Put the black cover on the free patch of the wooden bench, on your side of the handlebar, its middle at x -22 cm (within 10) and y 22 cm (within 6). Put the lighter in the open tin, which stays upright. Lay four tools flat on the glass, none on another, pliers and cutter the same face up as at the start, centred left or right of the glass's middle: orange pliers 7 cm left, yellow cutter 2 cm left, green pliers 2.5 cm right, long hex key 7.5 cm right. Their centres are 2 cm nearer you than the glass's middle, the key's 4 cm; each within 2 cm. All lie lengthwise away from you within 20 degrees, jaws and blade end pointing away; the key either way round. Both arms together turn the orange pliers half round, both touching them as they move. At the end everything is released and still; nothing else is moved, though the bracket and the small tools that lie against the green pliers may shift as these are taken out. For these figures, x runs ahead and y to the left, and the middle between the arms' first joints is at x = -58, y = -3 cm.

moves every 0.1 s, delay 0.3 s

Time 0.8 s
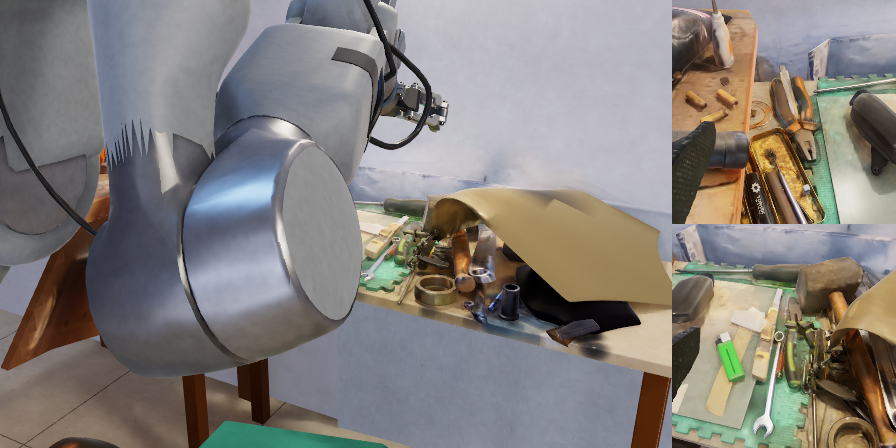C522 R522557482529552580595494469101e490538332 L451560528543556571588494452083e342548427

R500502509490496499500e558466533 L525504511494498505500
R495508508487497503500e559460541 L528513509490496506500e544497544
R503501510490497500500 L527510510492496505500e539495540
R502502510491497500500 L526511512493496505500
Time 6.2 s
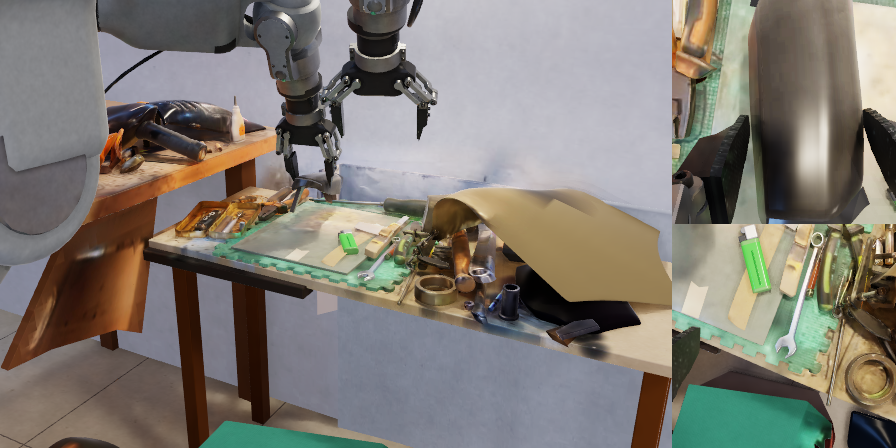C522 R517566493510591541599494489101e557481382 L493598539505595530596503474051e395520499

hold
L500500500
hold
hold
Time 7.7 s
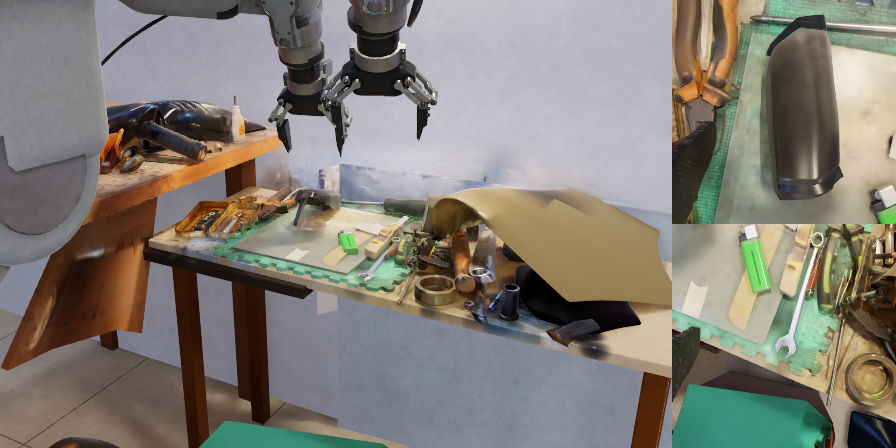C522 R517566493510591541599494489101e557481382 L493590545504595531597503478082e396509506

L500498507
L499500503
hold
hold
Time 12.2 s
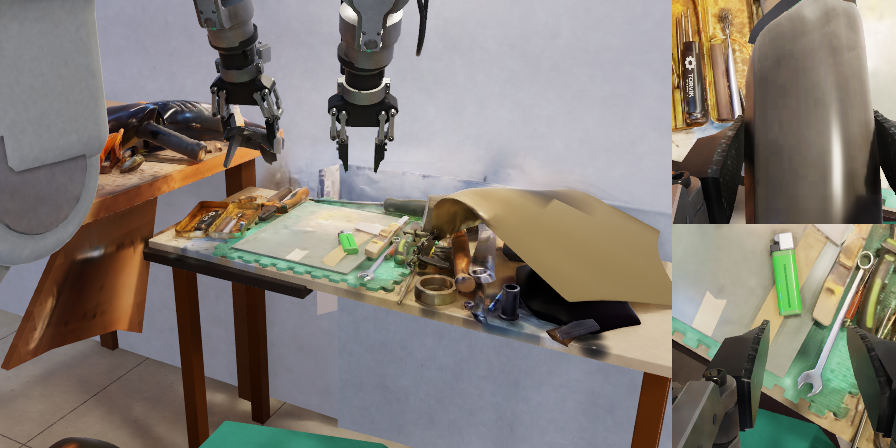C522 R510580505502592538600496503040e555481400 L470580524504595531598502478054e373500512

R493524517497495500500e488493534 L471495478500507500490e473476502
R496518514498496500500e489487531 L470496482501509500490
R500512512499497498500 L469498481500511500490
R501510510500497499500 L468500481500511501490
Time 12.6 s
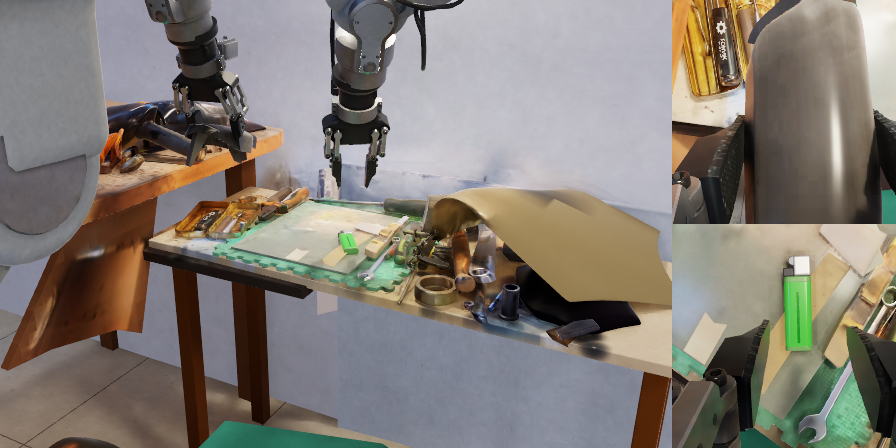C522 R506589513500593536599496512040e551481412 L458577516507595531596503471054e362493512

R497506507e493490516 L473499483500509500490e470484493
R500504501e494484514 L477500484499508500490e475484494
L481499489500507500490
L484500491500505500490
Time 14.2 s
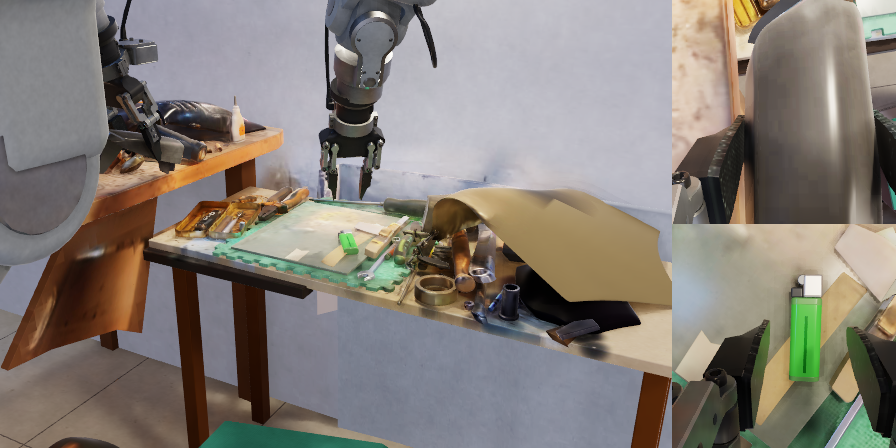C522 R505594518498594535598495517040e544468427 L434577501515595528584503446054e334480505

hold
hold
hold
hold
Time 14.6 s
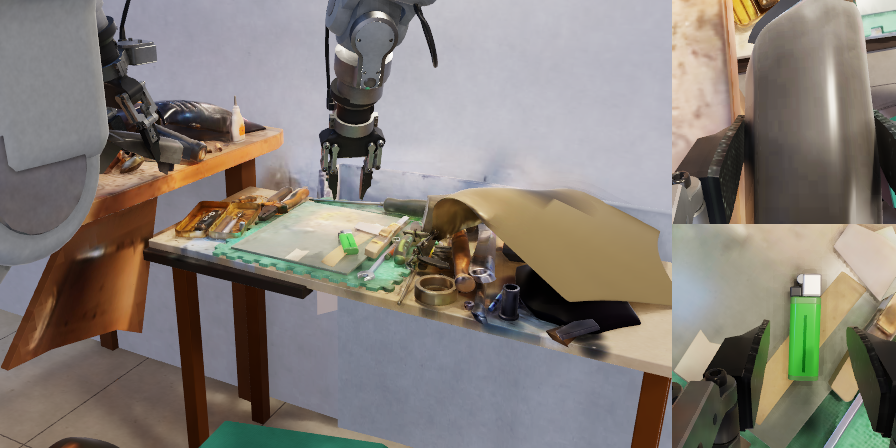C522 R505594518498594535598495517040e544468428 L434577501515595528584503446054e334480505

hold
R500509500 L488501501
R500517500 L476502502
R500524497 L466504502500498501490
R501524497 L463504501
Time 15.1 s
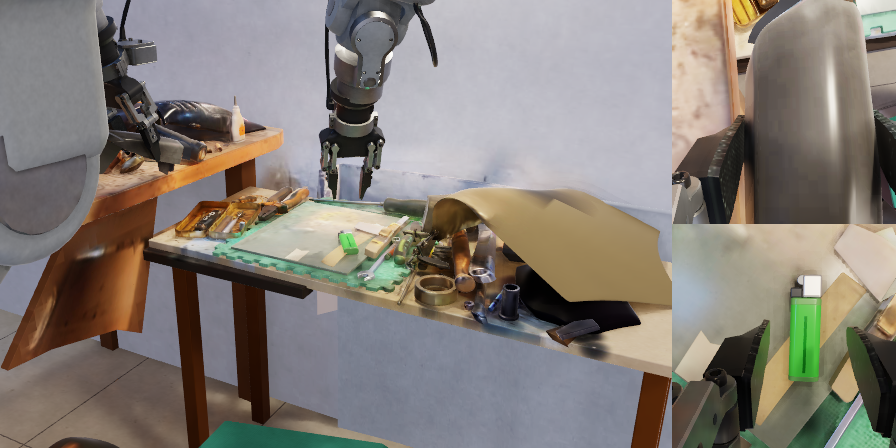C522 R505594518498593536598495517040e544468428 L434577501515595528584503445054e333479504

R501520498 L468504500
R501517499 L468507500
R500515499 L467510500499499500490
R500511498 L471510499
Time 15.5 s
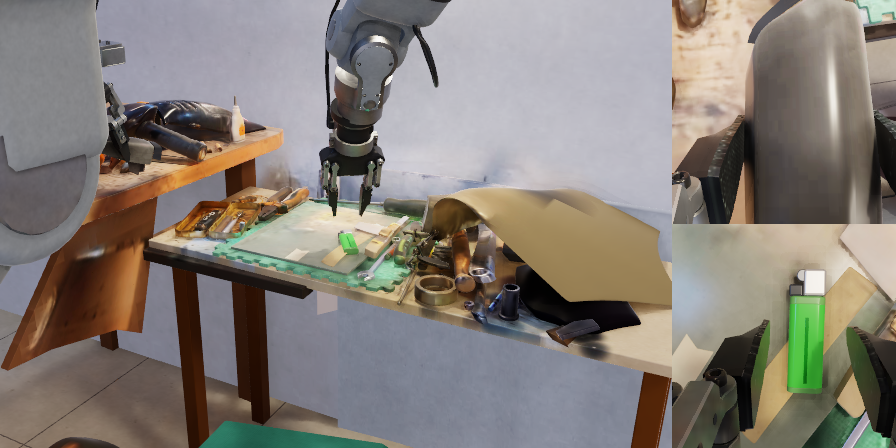C522 R505602518498593536598495517040e542472430 L421577503515595529584503446054e321476495

R500511498 L485515499
R500512499e495505506 L496520499
R500514499e495506506 L497521499
R501514498 L497518499
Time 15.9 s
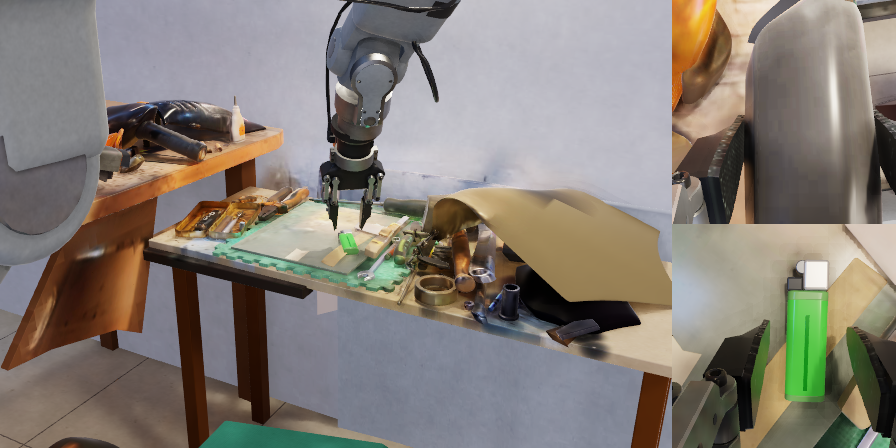C522 R505607518498593536598495517040e541475432 L411581503515595528585503447054e311474486

R501509498499500499473 L499510500500499500519
R500504498499499499473 L499505500500499500519
R500501499500499500480 L500501500500500500516
R501501499500500500492 L499501500500500501505
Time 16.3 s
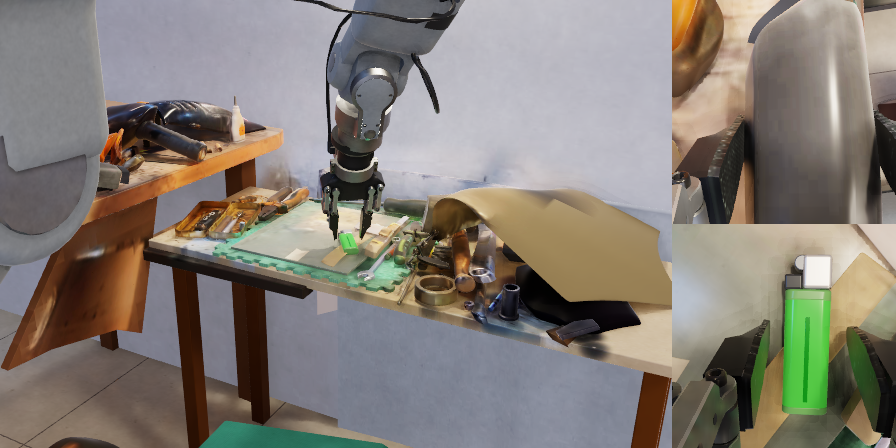C522 R506611518498593536598495517037e540477433 L410587503515595528585503447055e312475487

R501501499500501500492
R502501499500501500492 Le499504498
Le498504497
hold
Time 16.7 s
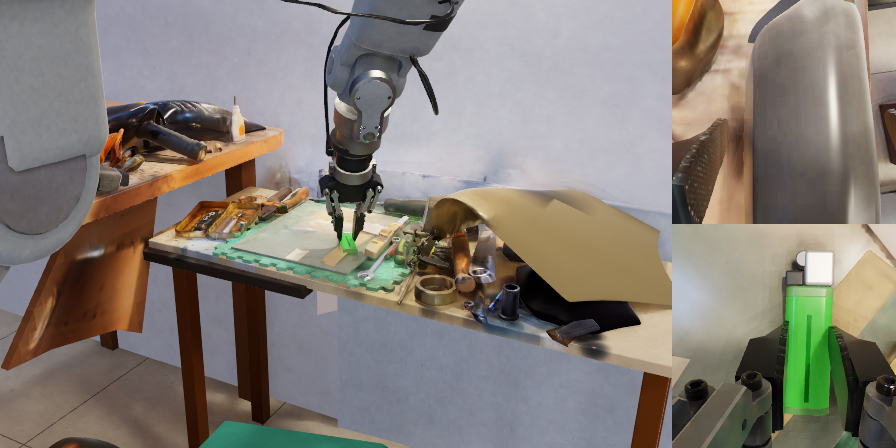C522 R505612518498594535598495518022e540478434 L410587503514595528585503447072e312476487

R500489499 L499486502
R500477499 L500472501
R500464501 L516459506503499497500
R499459503 L529455510506498496500
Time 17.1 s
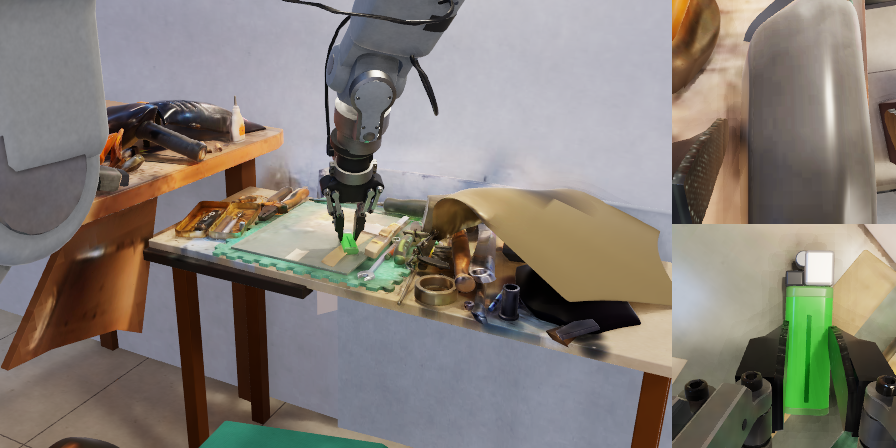C522 R505611518499594535598495517022e540477433 L409587503514595528585503447072e312476487

R499473502 L535463511507498495500
R499489502 L534473509506499495500
L527481507505498496500
L523485506504499497500
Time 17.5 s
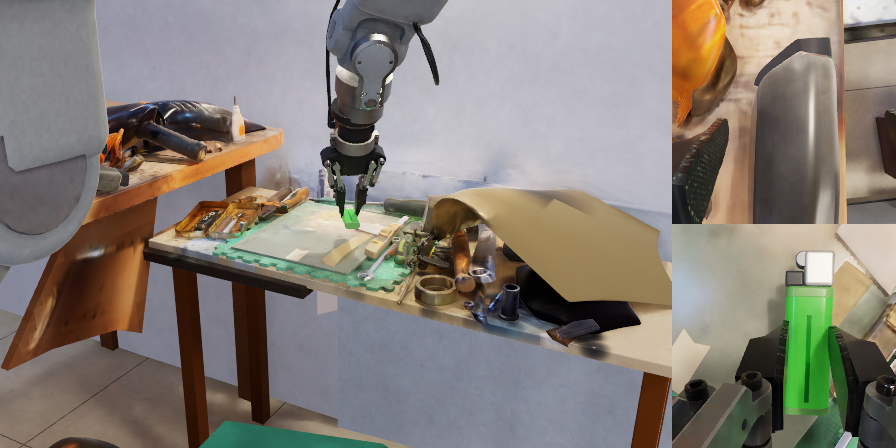C522 R506600518499594535598495517022e542470430 L415573506515593533587504451072e313475488

L519488503503500498500
L515490503502499498500
Re497493505 L513491503502499498500
Re496492506 L510493503
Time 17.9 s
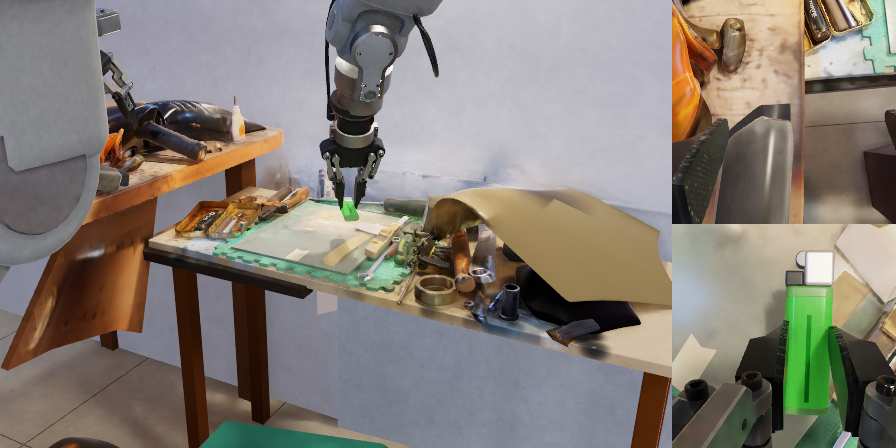C522 R505598518499593536598495517022e543468430 L424566509518590539588503453072e319476494

R499499501 L509494503501499499500
R497499501 L508494503
R498500501 L509494502502500498500
L508495502
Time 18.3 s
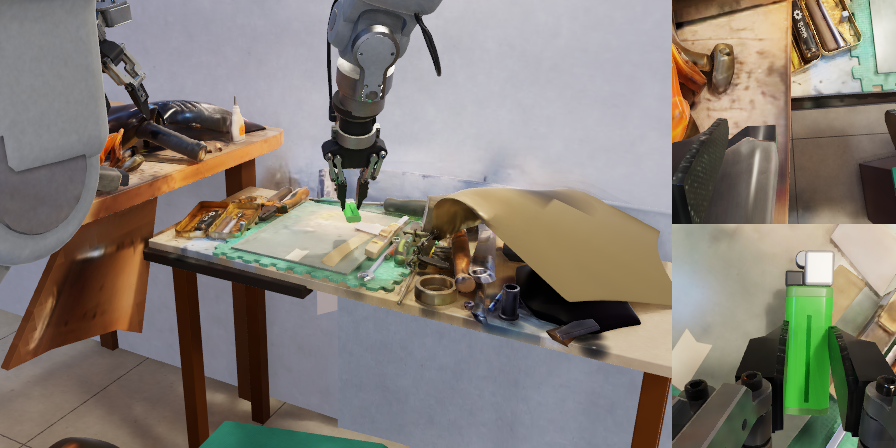C522 R506598518499594535598495517022e542467431 L428564510518589541589503454072e323477498

L506497500
L504498499
L503498500
L502499500
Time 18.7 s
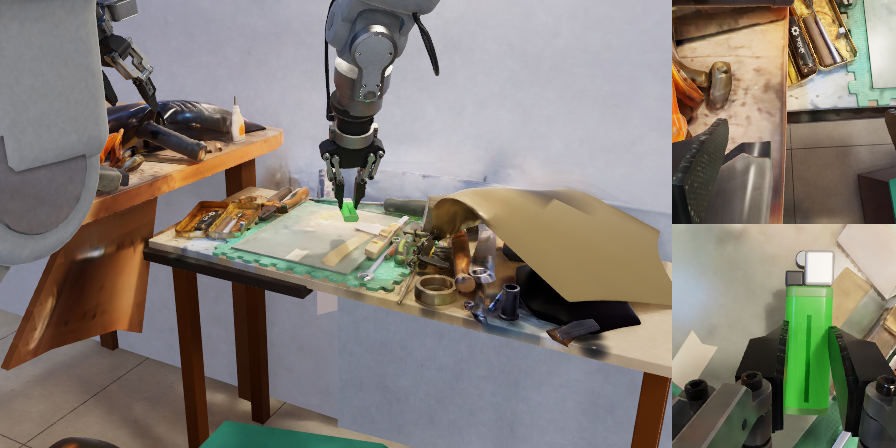C522 R505598518499594535598495517022e542467431 L431562511519588543589503454072e325477499

L502499500
L502499500
L502499500
hold
hold
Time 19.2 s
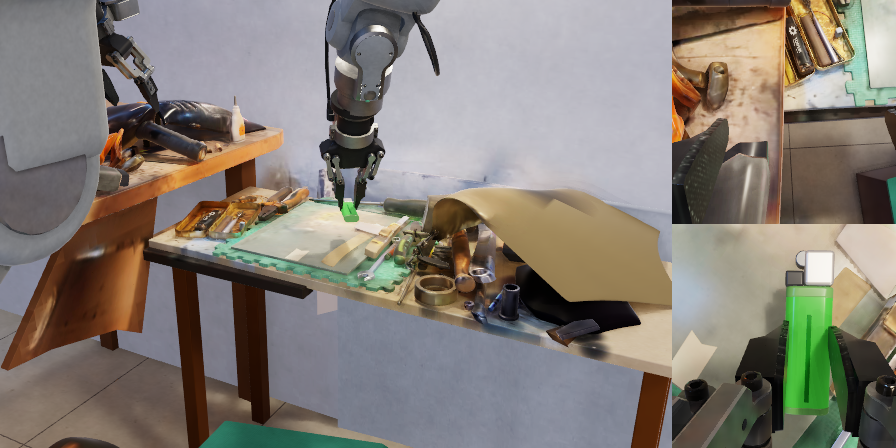C522 R505598518499594535598495517022e542467431 L431561511520588543589503454072e326477500

hold
hold
R488500508500502501490
R475501516500504502490
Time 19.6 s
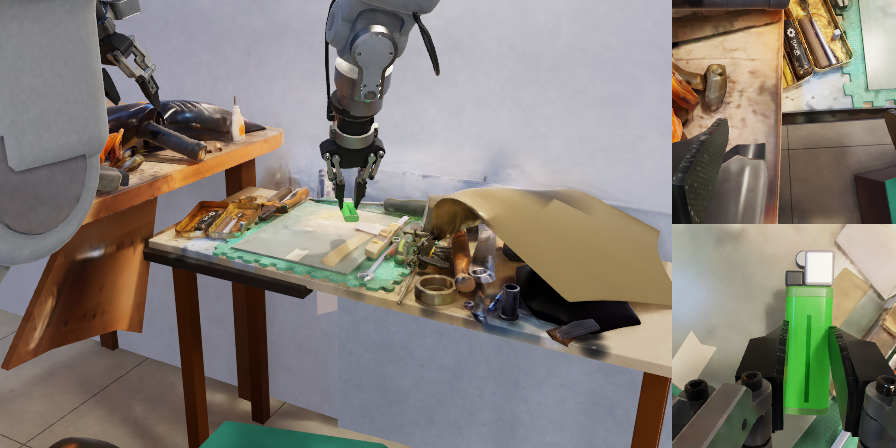C522 R506598518499594535598495517022e541467432 L432561511520588543589502454072e326477500

R466501521500505503490
R467502521500506503490
R469502521500506503490
R480502513500503502490
R481502514501503502490e493514507 Le503494503
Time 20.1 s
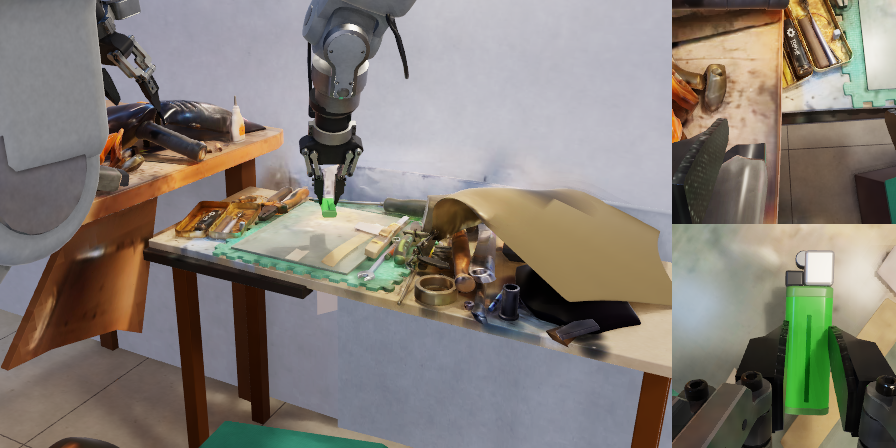C522 R496598524498594535599498511022e538470437 L432561511520588543589502454072e326477500

R477502517500505502490 Le504493503
R465502520500506503490
R478501514500503502490
R481502513500504502490e492517505
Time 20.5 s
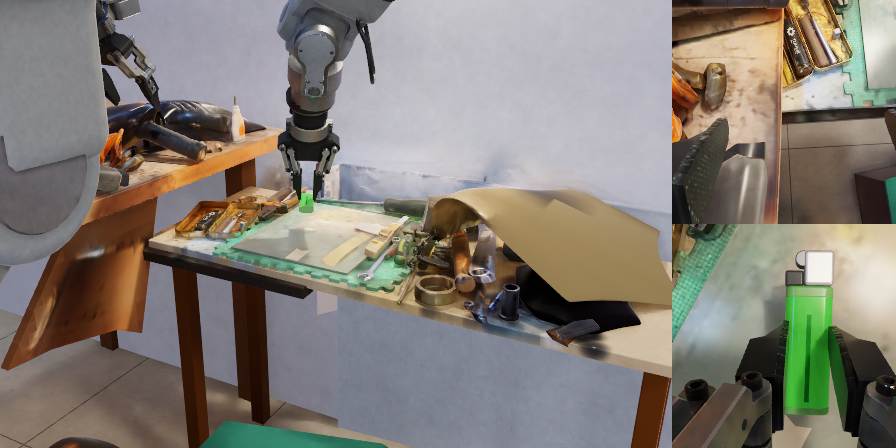C522 R488599530498593536600501505022e533474442 L432561511520588543589503454072e326477500

R478502517500506502490e489522507
R464502520500505504490
R477502512500503503490
R483505513500504502490
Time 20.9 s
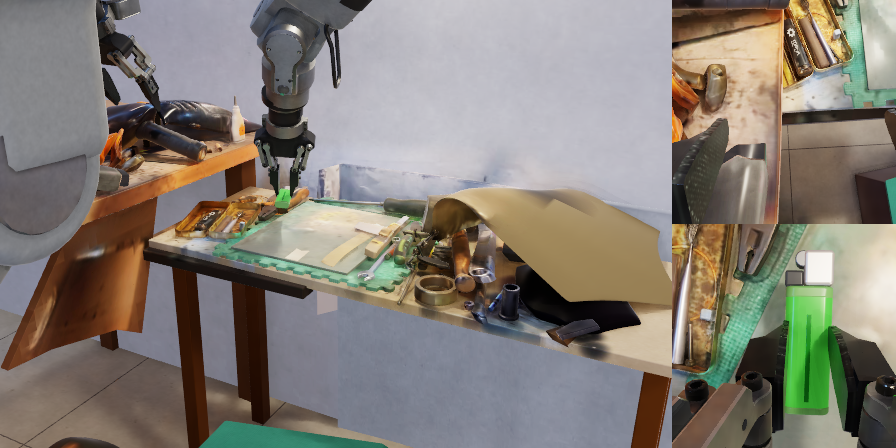C522 R479599537498593536600503498022e528479446 L432561511520588543589503454072e326476500

R480509518500505502490 Le504494503
R470510521500505502490e475530509 Le504493503
R480518518500503501490e477535505
R488528515
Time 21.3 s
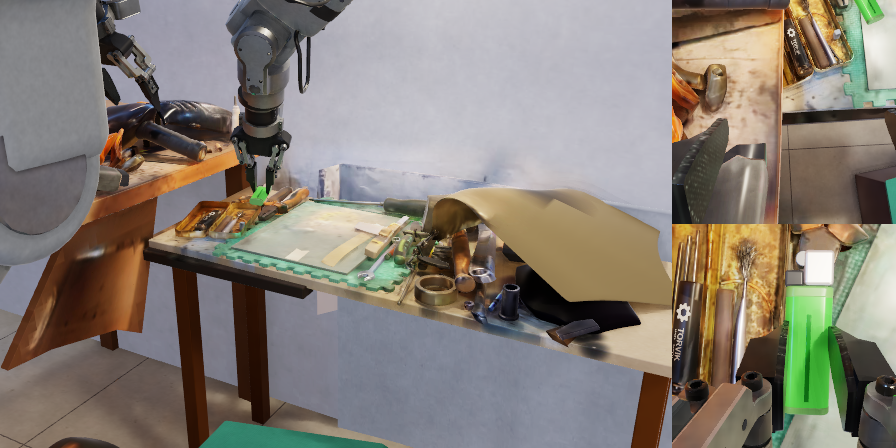C522 R469601543496593536599507492022e521486450 L432561511520588543589502454072e326475500

R497527510
R501521507
R503512502499501500514
R502506499499501500507e499509497
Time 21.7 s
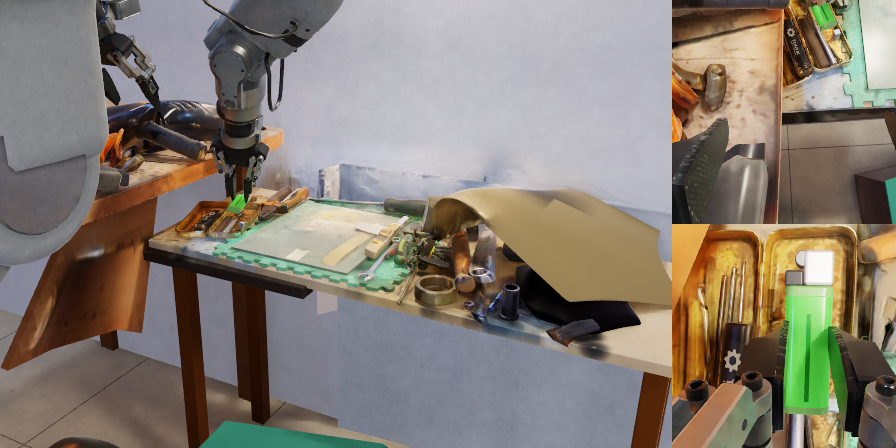C522 R460608550495593537599509489022e512496453 L432561511520588543589503454072e327474501

R500502499e501506497
R500502498
R503501498
R503501498
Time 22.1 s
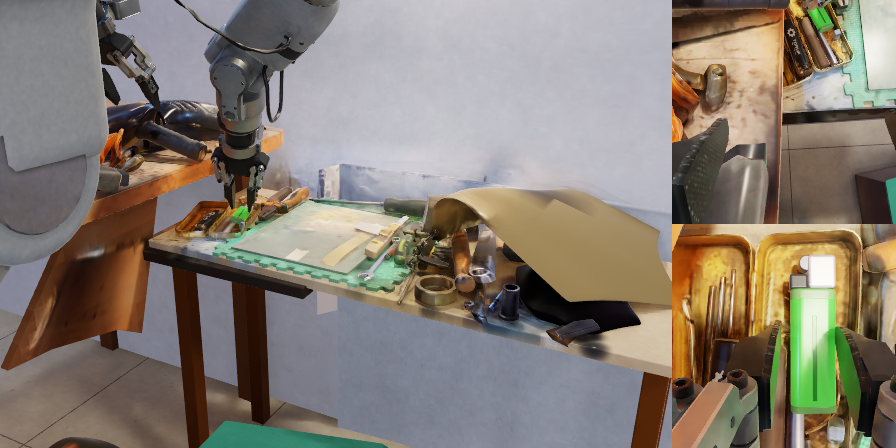C522 R460612552496593536599509489029e508499454 L432561511520588543589503454072e327474501

R504487493
R504473488
R500475494
R507480492e519496489 Le504494503
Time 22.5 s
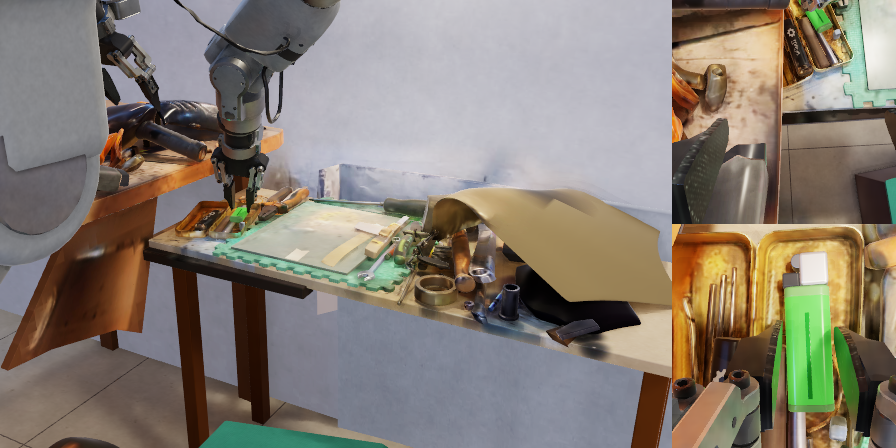C522 R461611551496593536599509488028e509499453 L432561511520588543589503454072e327474501

R517481485500501499500e526497483 Le504493503
R526479481500503499500
R523484483500502499500 L507503504500499500483
R527490485500502499500 L514505509500499500483
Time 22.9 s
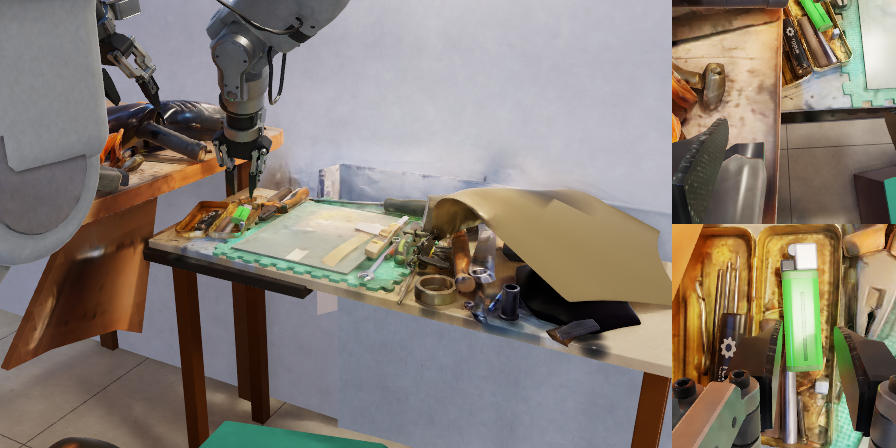C522 R465603547497593536599508488028e517496450 L432561511520588543589502454072e328473501

R532495485500503498500 L518506512500500500488
R523497489 L512504510
R522497489500501499500 L517505512
R527495487500502499500 L524508515
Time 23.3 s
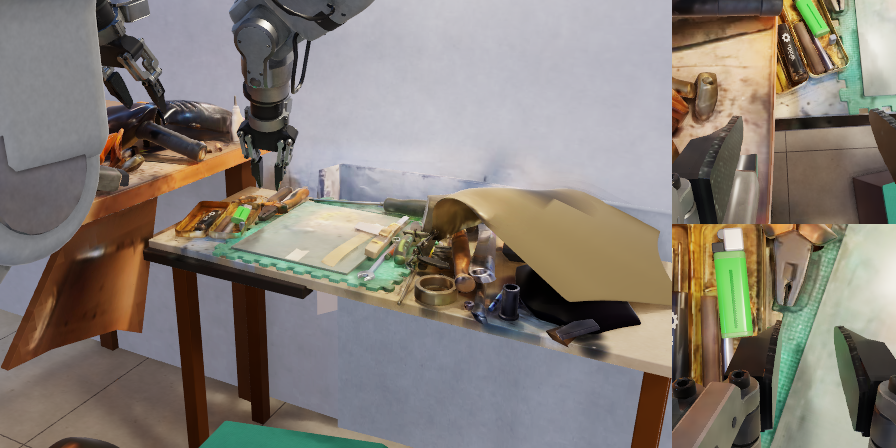C522 R476598540500594535598506484028e527493443 L435562513520588543589502455058e332473504

R536495484499503498500 L529509519
R523497489 L519507514
R522497489500502498500 L519507515
R527497487500503498500 L523509517
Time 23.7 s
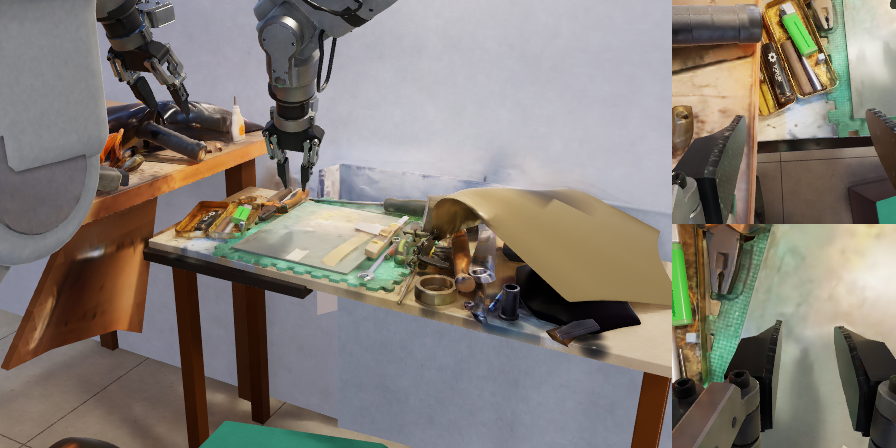C522 R487597535503594535598504480028e534491437 L443565518520588543589502454056e339474508

R535496484499503498500 L528509521
R524496490 L519506515
R523496490500502498500 L517508517500499500500
R527496487500502498500 L519513520
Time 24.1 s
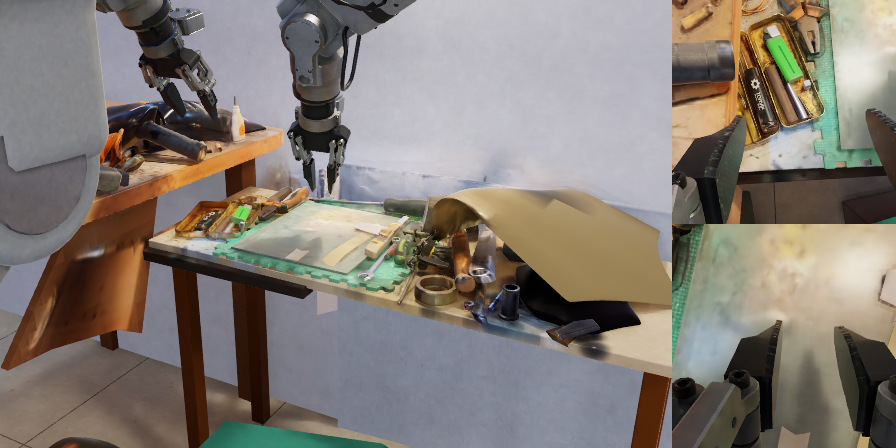C522 R498596530507594534597502477028e539488432 L453568524520588543589502454056e348476512

R535496484500503498500 L522515525500498500500
R524497489 L514510519
R522497489500502498500 L512511521499498500500
R526496487499502498500 L513516525498498500500
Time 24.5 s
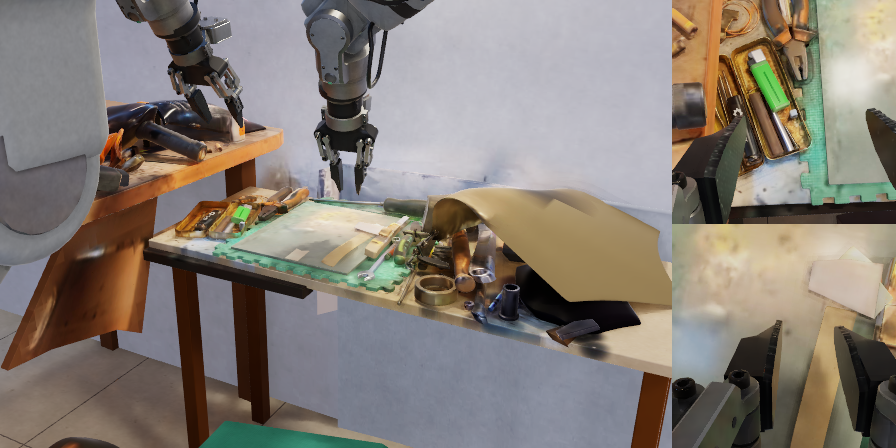C522 R509594526510594533596499474028e544486426 L461573530520588542589501455056e356478514

R535496484499503498500 L515519531499497500500
R522497491 L508512521e510509500
R513498493 L507512520499498500500e508510500
R510498494500500499500 L509517524498497500500
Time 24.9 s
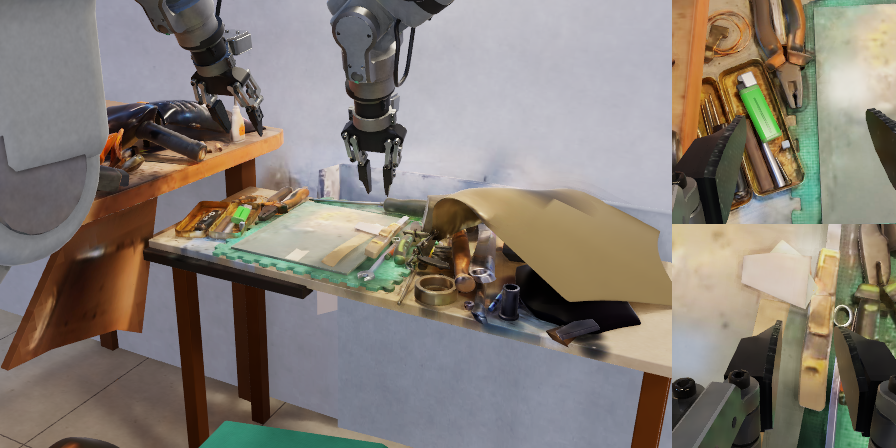C522 R520593521513594532595497470028e547484420 L467578538519589541590500457056e362481515

R517498492500502498500 L510520532498496500500
R510498495 L506512521
R504499499 L505510520
L508512519499499500500
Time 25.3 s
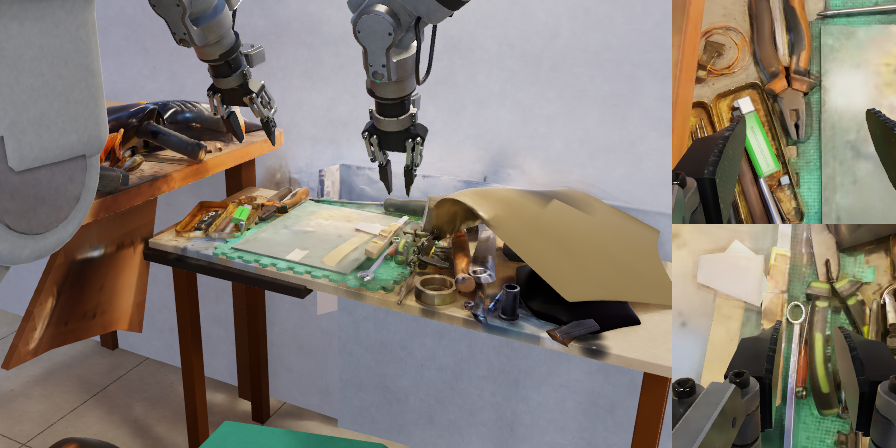C522 R527593518515594532595495469028e549482416 L471585546518590539592498460056e367485515

Re499491504 L507512521499498500500
Re499490505 L504509520e509508499
R499498501 L504507515500498500500e507507499
R498499501 L503504509
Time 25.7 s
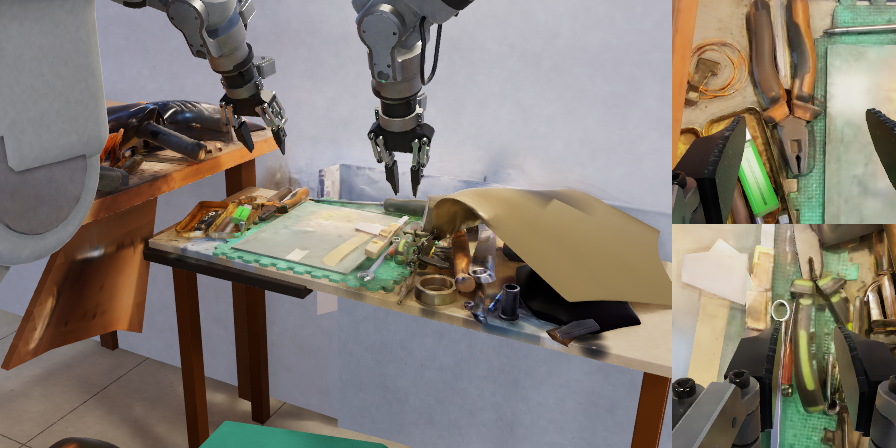C522 R529592517516594531594495468028e550482415 L474591553518591537592497462056e371488515

L504501508
L503501508
L503502508500500500500
Re499492504 L503502508
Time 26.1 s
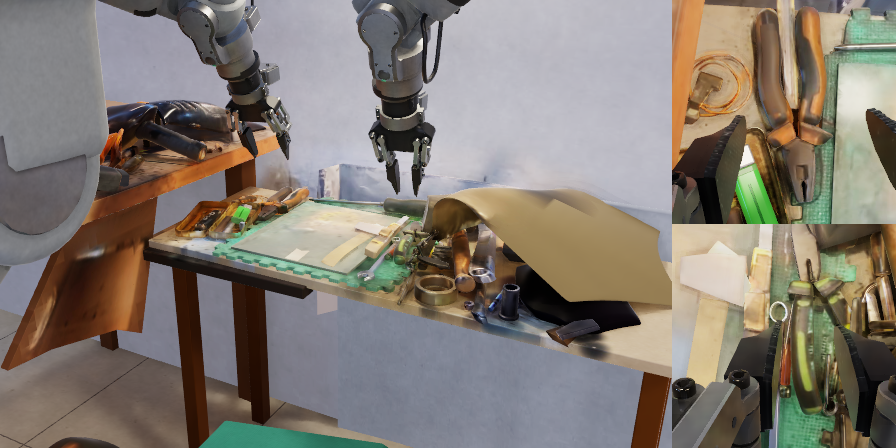C522 R529592517516594532595495468028e550480416 L475594558517592537593497464056e374491515

Re499491505 L503502509
L503502509500499500500
L502500507
L502498505
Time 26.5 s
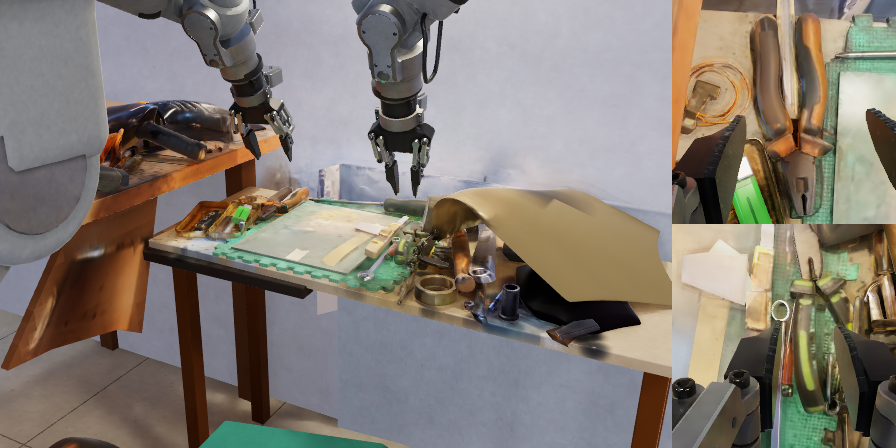C522 R529592517516594532595495468028e550479416 L476595560517592536593497465056e376492515

L502497503
L501497502
L501497502
L501497502
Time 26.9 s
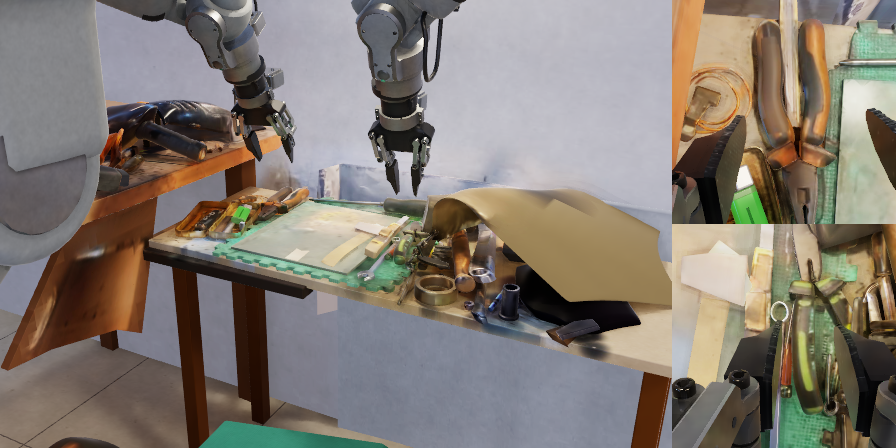C522 R529592517516594532595495468028e550478417 L476596562516592536594496466056e377492515

L501498502
hold
hold
hold
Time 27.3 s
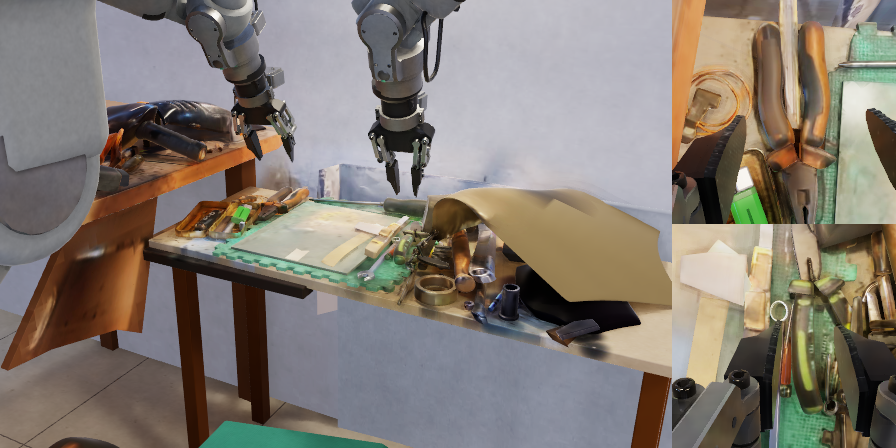C522 R529592517516594532595495468028e550478417 L476596562517592536594497466056e377492515

hold
R500513500 L500514500
R500525500 L500527500
R502535497 L497539498
R504537497 L496541499
R504524498 L496526500
